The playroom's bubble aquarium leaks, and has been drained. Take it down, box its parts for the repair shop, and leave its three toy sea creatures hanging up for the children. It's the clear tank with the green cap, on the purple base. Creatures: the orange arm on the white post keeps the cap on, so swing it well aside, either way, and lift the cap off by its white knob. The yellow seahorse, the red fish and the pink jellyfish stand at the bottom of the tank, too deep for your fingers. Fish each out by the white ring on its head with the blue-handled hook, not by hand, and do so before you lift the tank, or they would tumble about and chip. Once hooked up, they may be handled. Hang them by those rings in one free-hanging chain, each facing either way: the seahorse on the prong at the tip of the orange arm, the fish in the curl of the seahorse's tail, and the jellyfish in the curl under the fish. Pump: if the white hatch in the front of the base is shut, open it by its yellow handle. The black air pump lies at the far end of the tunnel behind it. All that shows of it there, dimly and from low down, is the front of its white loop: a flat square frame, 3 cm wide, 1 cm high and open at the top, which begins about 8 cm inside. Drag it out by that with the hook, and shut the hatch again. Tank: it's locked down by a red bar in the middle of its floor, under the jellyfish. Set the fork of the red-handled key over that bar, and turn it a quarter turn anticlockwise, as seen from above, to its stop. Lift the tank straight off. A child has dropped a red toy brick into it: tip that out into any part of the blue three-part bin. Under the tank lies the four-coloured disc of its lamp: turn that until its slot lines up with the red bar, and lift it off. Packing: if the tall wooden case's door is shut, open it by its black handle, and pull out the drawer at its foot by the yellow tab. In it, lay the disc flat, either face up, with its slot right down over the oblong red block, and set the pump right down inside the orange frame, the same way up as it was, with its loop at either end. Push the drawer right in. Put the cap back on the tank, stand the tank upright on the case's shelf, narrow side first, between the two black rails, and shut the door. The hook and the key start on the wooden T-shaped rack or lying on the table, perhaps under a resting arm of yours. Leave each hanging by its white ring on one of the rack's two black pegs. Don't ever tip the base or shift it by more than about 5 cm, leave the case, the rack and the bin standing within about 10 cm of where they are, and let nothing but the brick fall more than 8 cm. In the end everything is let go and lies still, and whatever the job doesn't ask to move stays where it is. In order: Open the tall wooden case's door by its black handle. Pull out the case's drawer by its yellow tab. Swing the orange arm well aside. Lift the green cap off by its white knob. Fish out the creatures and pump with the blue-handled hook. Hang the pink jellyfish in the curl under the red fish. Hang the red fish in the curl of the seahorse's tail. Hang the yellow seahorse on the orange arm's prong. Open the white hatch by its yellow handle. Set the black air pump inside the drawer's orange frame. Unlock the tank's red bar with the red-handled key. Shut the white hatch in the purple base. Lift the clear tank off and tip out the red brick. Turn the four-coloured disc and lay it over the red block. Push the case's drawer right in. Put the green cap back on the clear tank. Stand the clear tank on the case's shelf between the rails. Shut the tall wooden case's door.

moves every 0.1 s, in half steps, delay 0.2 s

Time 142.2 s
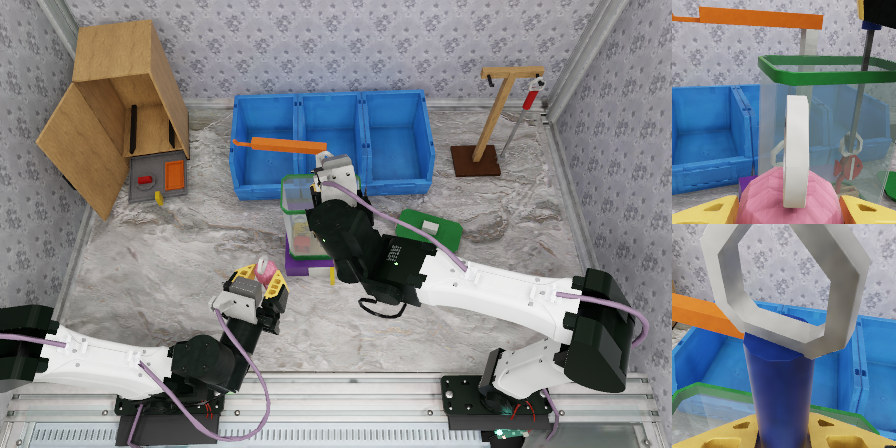C561 R495661362479524595597494523016 L469682330528495596596495471038

R505530496497502489490 L501516498500502509500
R505528496497502489490 L501516498501502507500
R505528496497502489490 L501514498501502507500
R505528496497502489490 L501512498499502506500
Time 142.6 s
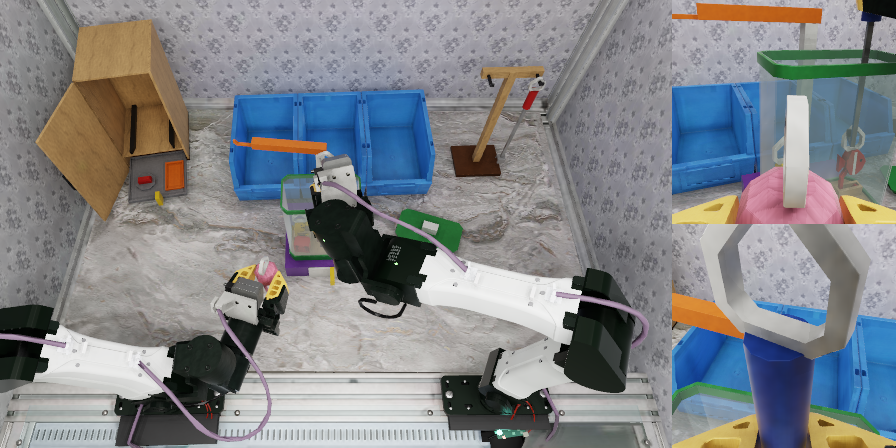C561 R495661362479524595597494523016 L469683330529496596596497471038

R505528496497502489490 L501510498
R505528496497502489490 L501510498
R505526496496502491490 L502510497
R505520496498502492490 L502508497
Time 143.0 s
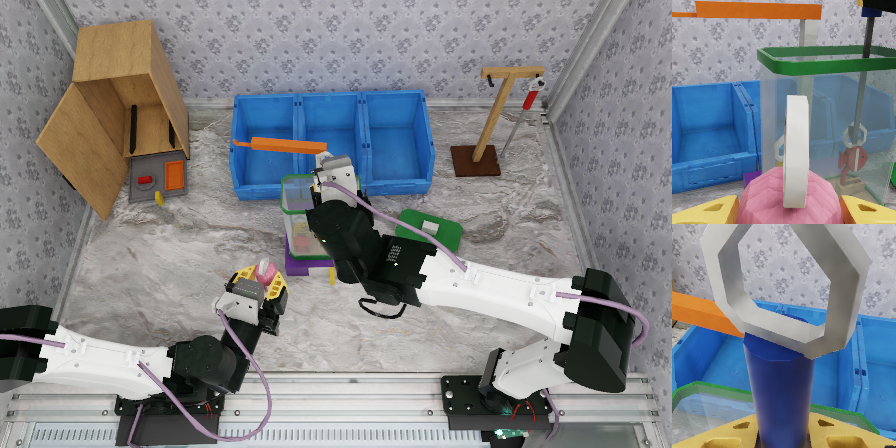C561 R495662362479524595597494523016 L469684330529496596596499471038

R504514497498502495490 L504508497
R504512497498502495490 L501508498
R504510497 L501508498
R504510497 L501508498
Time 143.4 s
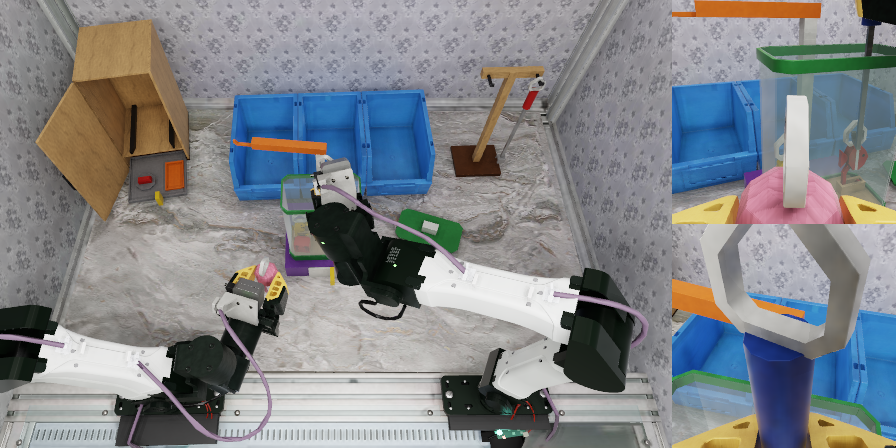C561 R495663361480525595597492523016 L469684330529497596596499471038

R504508497 L501508498
R504510497 L501508498
R504508497 L501506498
R504508497 L501506498
R504510497 L501504498
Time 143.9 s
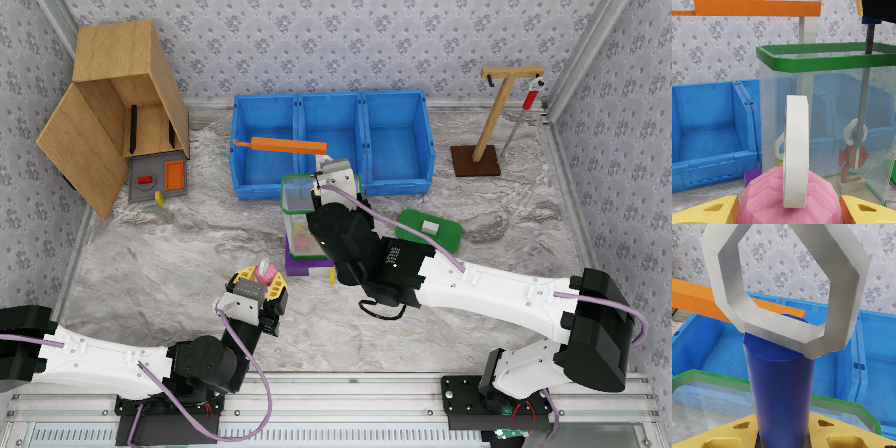C561 R495663361480525595597492523016 L469684330529497596596499471038

R504510497 L501504498
R504508497 L501504498
R504508497 L501504498
R504508497 L503504499
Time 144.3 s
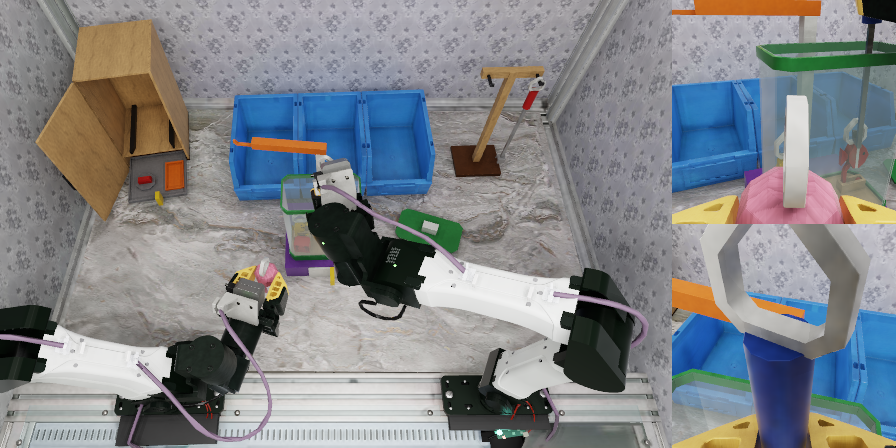C561 R495664361480525595597492523016 L469684330529497596596499471038

R504508497 L501504498
R504508497 L501504498
R504508497 L501504498
R503506499 L501504498
R503506499 L501504498
R502504501 L501504498
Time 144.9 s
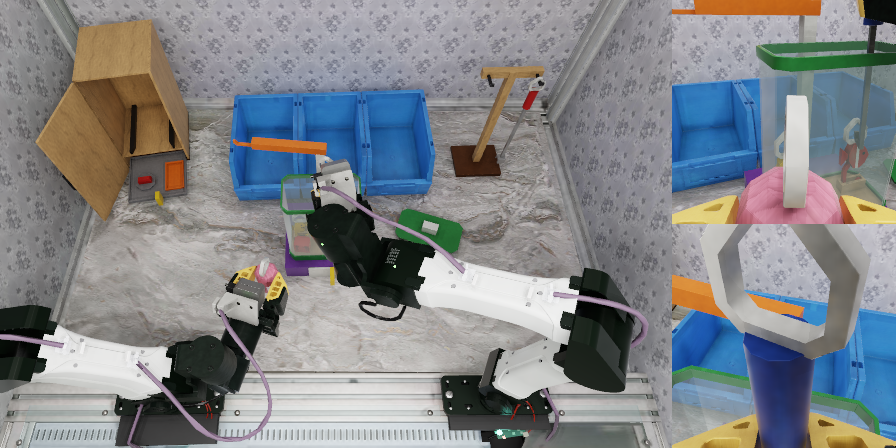C561 R496664361480526595597491523016 L469684330529497596596499471038

L501504498
L501504498
hold
hold
hold
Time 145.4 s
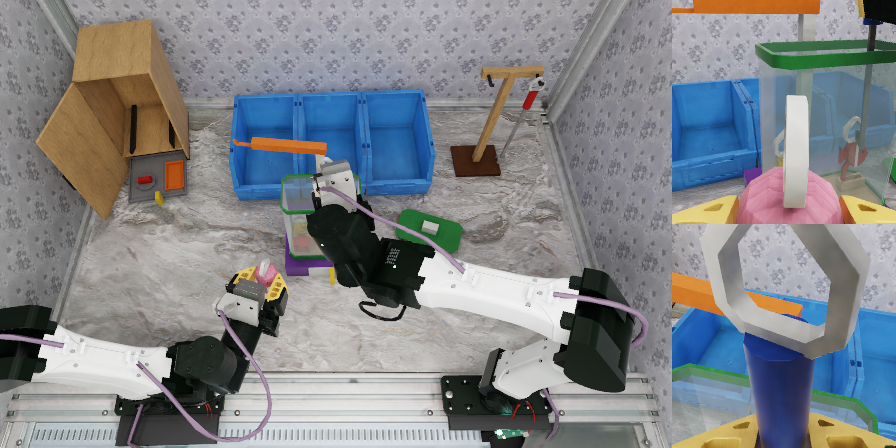C561 R496664361481526595597491522016 L469685330529497596596500471038

R514502512500508504490
R527500525499516511490
R535500531498518515490
R538498535498520520490
R538498535498520520490
R533496530498518520490
R527496525499514518490
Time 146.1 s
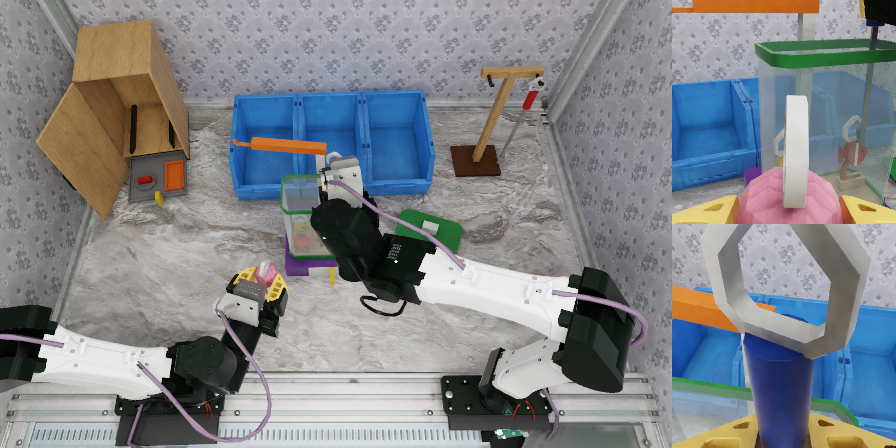C561 R499665364486526596599495516016 L469685330529497596596500471038

R523496520500512516490
R521496519499512513490
R523496520499512513490
R523494520501512514490
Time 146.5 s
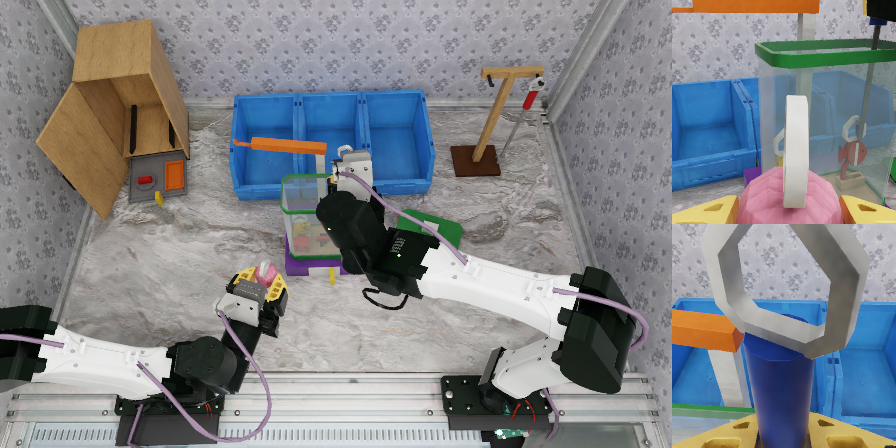C561 R503665367490526596599500510016 L469685330529497596596500471038

R514494515500508512490
R505496507501502507490
R502496505
R502496505
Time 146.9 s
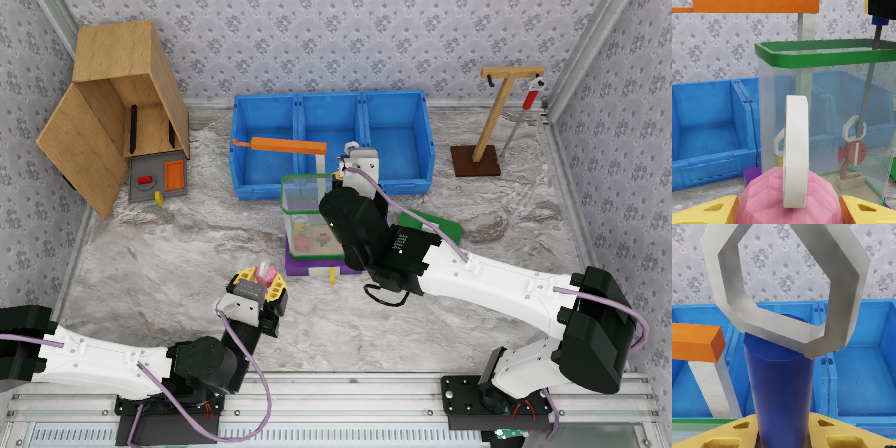C561 R504665369492526596600504507016 L469685330529497596596500471038

R502496505
R502496505
R502496505
R502496505
R502496505
R502496505
R502496505
R501496503
R497496501
R496494500
R496494500
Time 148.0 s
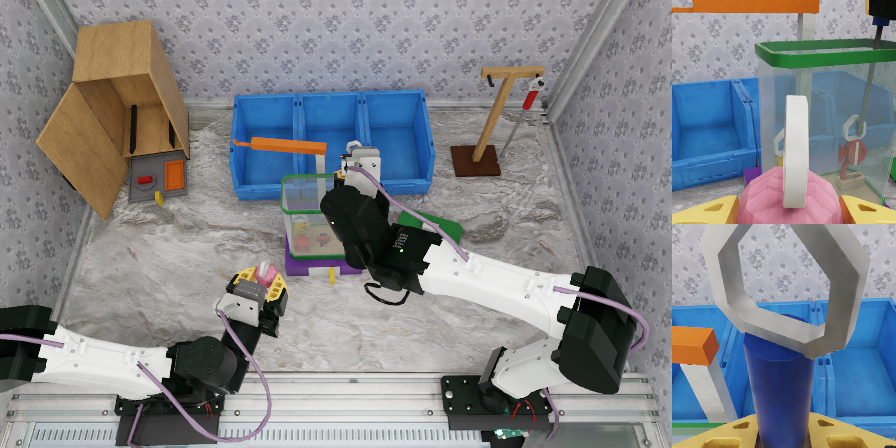C561 R505665369493526596600504506016 L469685330529497596596500471038

R493492501
R493490501501498507490
R495492502502498505490
R496494500501498503490
R496494500
R496494500
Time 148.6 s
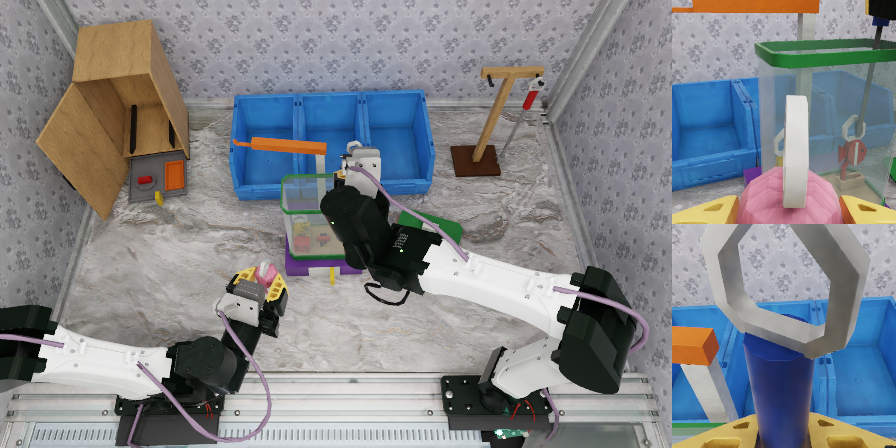C561 R505665369493526596600505506016 L469685330529497596596500471038

R496494500
R496494500
R496494500
R497494501
R497494501
R497494501
R500494500
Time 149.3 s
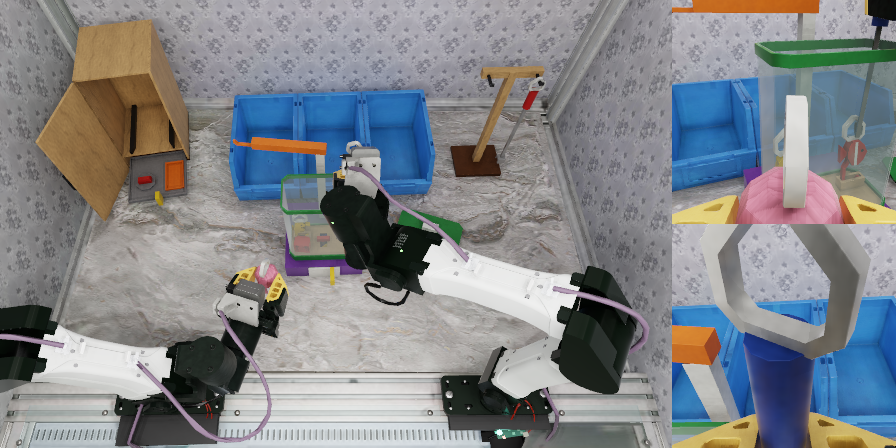C561 R505665369493526596600505506016 L469685330529497596596500471038

R500494500
R500494500
R500494500
R500494500
R506476497502500508490
R513460493506500515490
R519448490508500518490
R526434490510502524490
R521448491506502517490
R514470496504502509490
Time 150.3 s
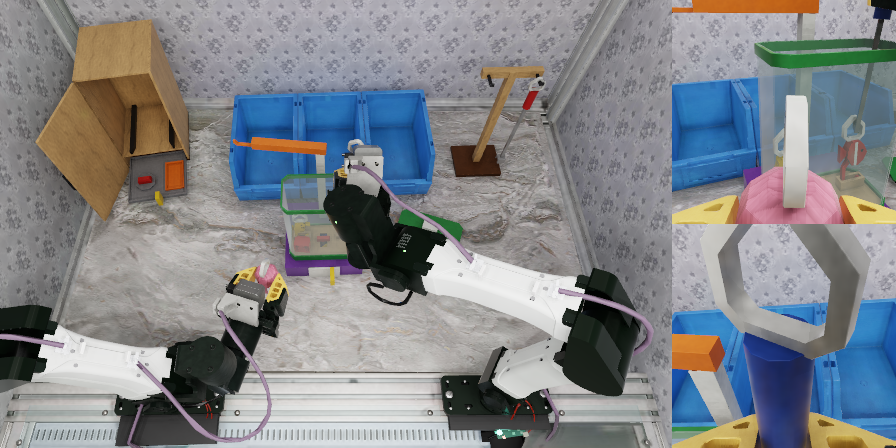C561 R506662369491525597599509507016 L469685330529497596596500471038

R506484497
R505486498
R505486498
R505486498
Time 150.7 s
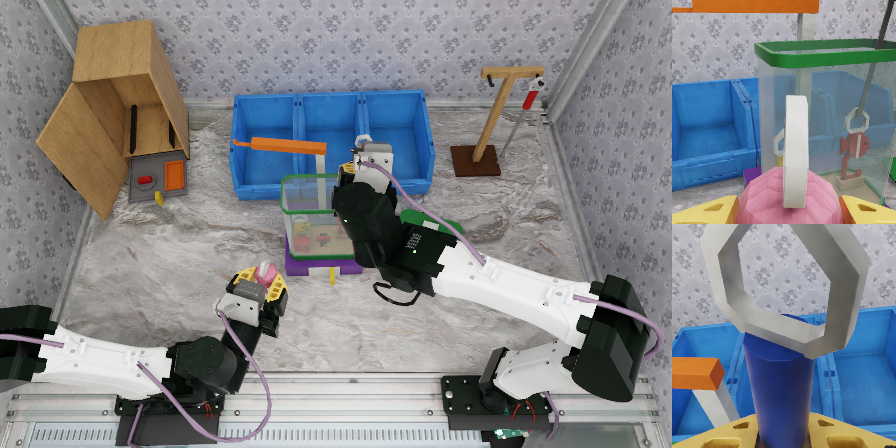C561 R507659368491523597599513507016 L469685330529497596596500471038

R505486498
R505486498
R505486498
R505486498
R505486498
R505488498
R503490499
R500494500
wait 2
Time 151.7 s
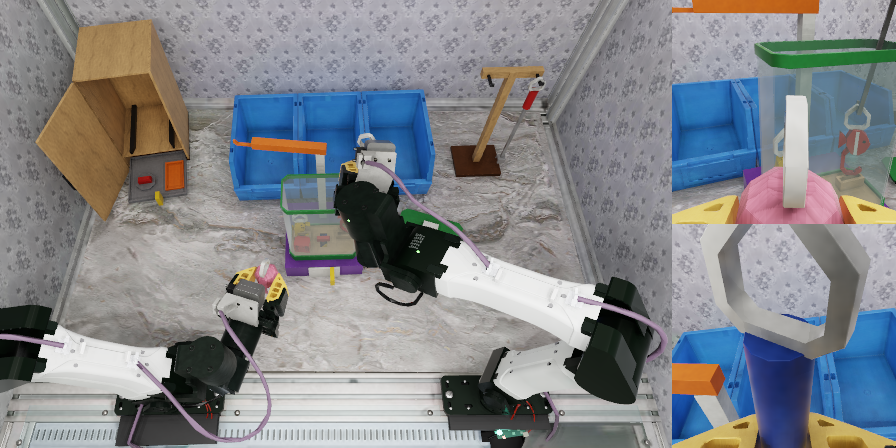C561 R508658368491522597599514507016 L469685330529497596596499471038

hold
hold
hold
R500506500
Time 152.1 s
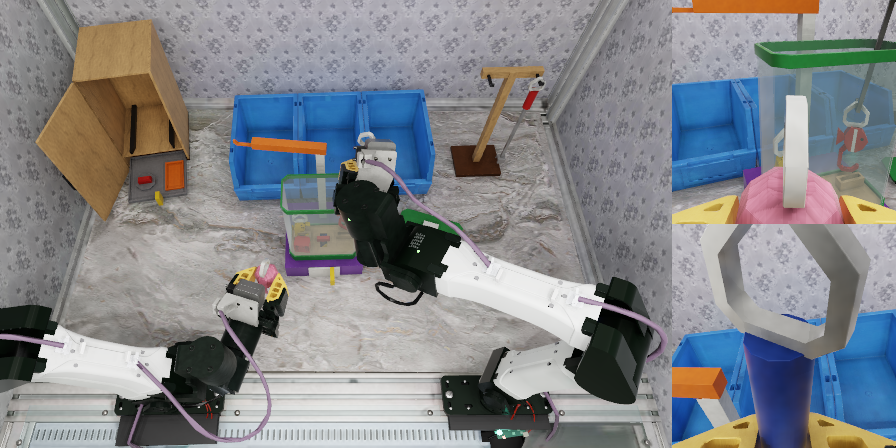C561 R508657368490521597599515507016 L469685330529497596596499471038

R502506501
R500506500
R502506501
R503506499
R498496492494504483490 L513492501499492493500
R494486485491506467490 L527482501497486485500
R480466482491506463490 L552484502495482488500
R468468480490502460490 L566476501494482485500
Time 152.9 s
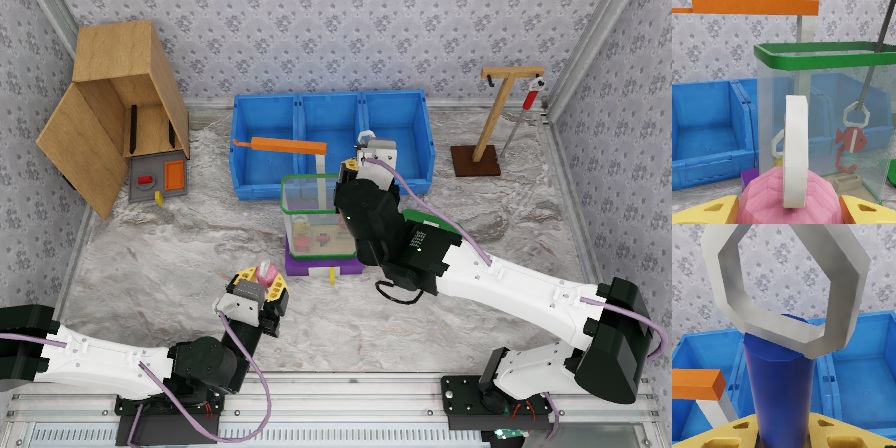C561 R508655368492522597599513506016 L470685330529497596596499471038

R460476482489496459490 L571474501495480484500
R457478483488492461490 L571484501496480491500
R470496488490494465490 L546488500497484494500
R473488487488484468490 L538488501497484496500
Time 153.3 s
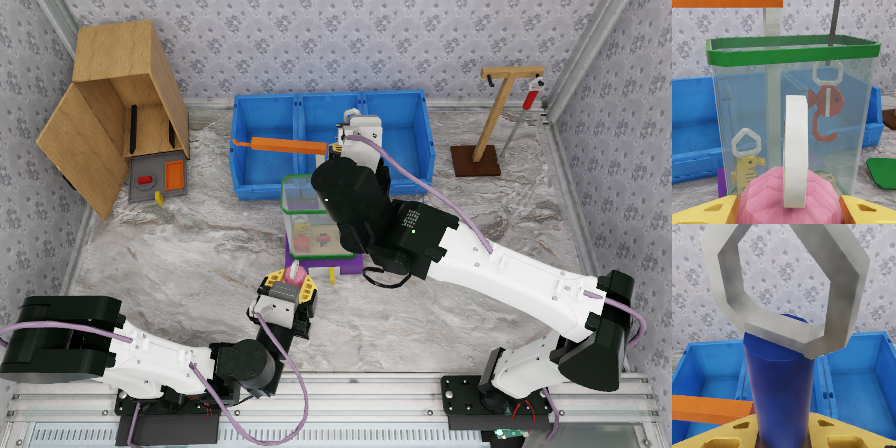C561 R503642366493524597600506505016 L483685329525499597597500475038

R475480488487476470490 L536492502497484501500
R474488490489478475490 L531498502498486503500
R481480494489478478490 L525500500499490506500
R484482496489478475490 L518500501499490506500
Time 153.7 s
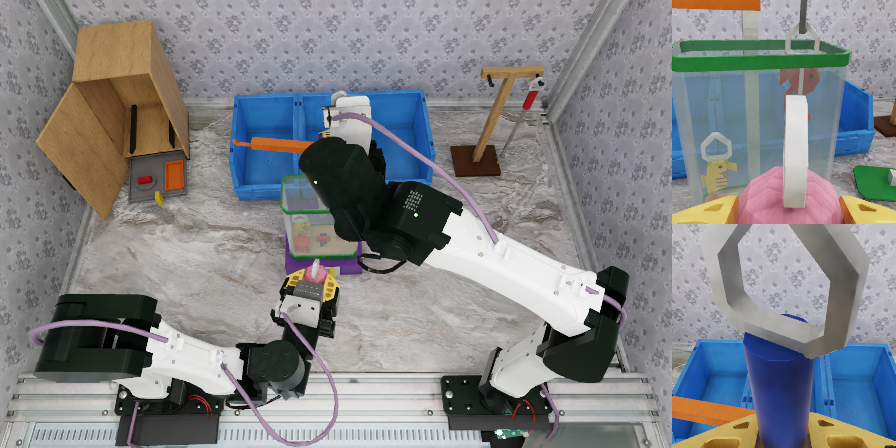C561 R500632365489526596599501511016 L491684329521499598598497479038

R482490499490482476490 L515498502500490504500
R490480501491482479490 L508498502500492504500
R493478505490482476490 L499500506500494504500
R487494507490484476490 L497496505500494504500
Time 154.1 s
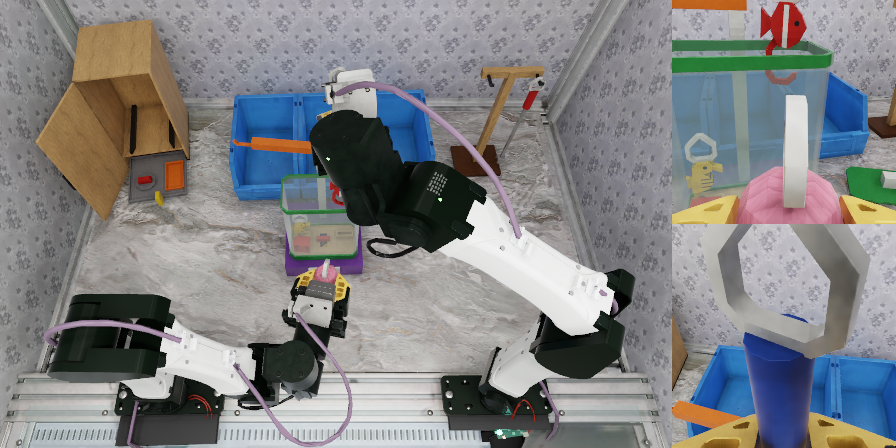C561 R500622363482527595598500519016 L495684329520500598598497480038

R485486503494486483490 L497496505500494504500
R479484500495486488490 L494496506500494504500
R473464503500488496490 L494498506500494504500
R476484505499490493490 L494496506500494504500
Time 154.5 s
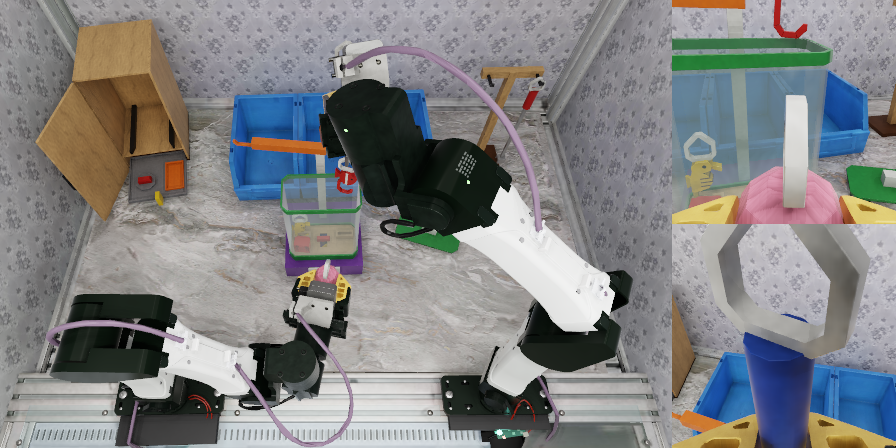C561 R501612363478527594597499523016 L495684329520500598598498480038

R466510479498488487490 L494496506500494504500
R451536452494484483490 L494496506500494504500
R447540447494484483490 L494496506500494504500
R447538436496486486490 L494496506500494504500
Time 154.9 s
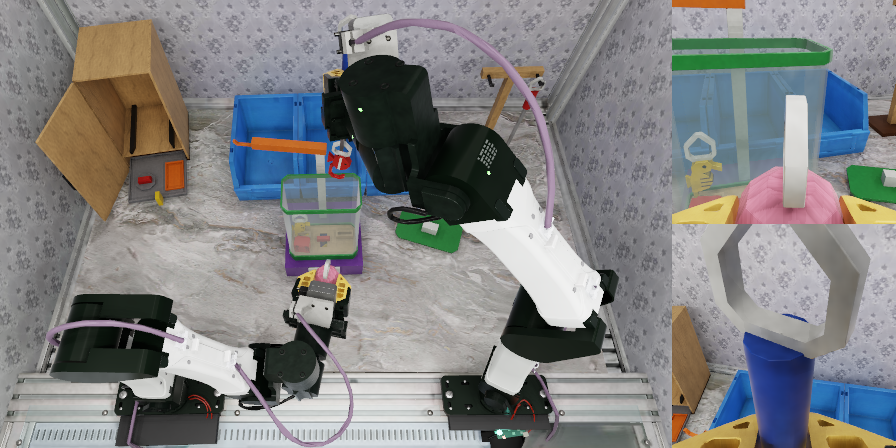C561 R501604361474523594596503526016 L495684329520500598598498480038

R455536433499490490490 L495496504499494502500
R468532450499494490490 L498492503
R472520448500496500490 L498492503
R477510451502500505490 L496492503
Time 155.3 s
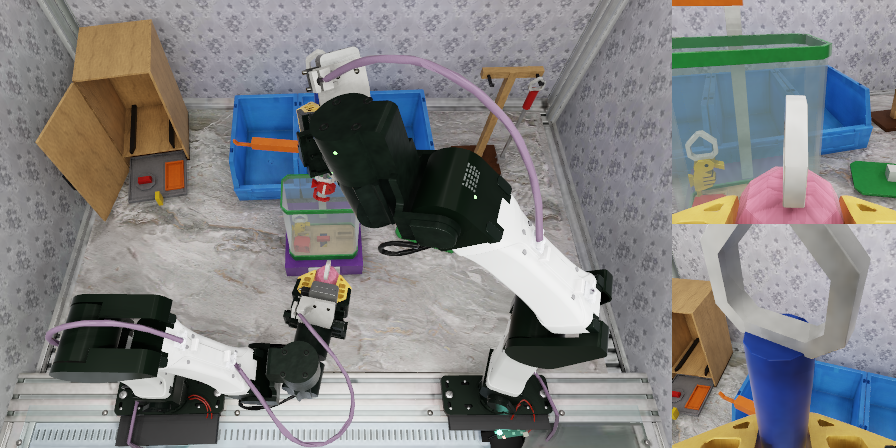C561 R492608351465526590593499536016 L495685329520501598598501480038

R478510453502500508490 L497492501
R478522465502504505490 L497490501
R483530481502510505490 L496490503
R484532488502512505490 L496490503
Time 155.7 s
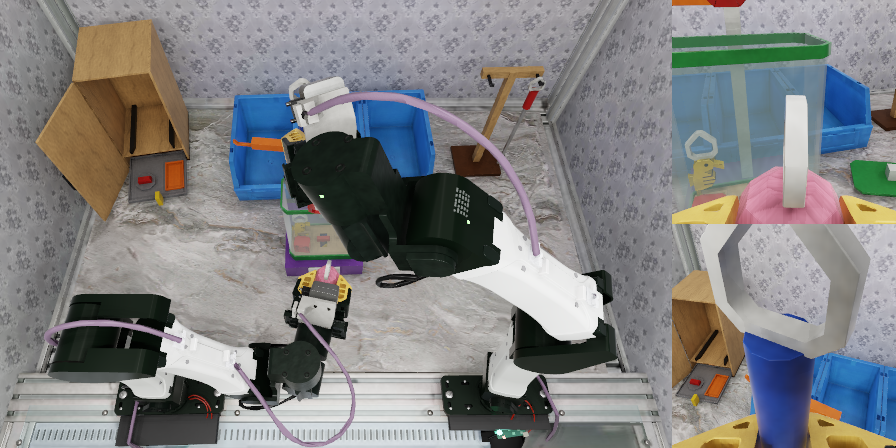C561 R488610342462526589592500539016 L495685329520501598598501480038

R484528488502510505490 L496490503
R489516491503508506490 L496492503
R492512493504506505490 L496492503
R494514494503506504490 L496492503
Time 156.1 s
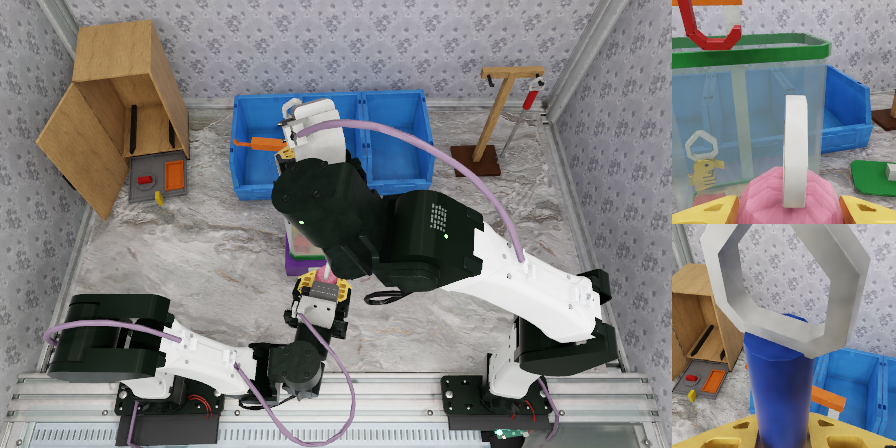C561 R486614341466526590593500536016 L495685329520501598598501480038

R494516494 L496490503
R491520492502504501490 L496492503
R491520492 L499492502
R490516494502502497490 L499492502
